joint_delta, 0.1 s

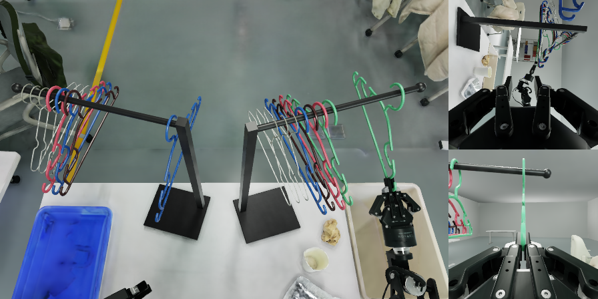R joints 15 -37 74 57 65 37 -24, 501 -447 423, 93 12 34, 12 -99 0, 6. L joints 29 51 -71 -108 -123 32 37, 239 191 336, 58 -82 -5, 9 1 100, 39. Camera 159 -25 1223, 48 2 -88, 2 -100 -1

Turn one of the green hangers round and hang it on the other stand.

R509510499480501510487494 L500500500500500500500501
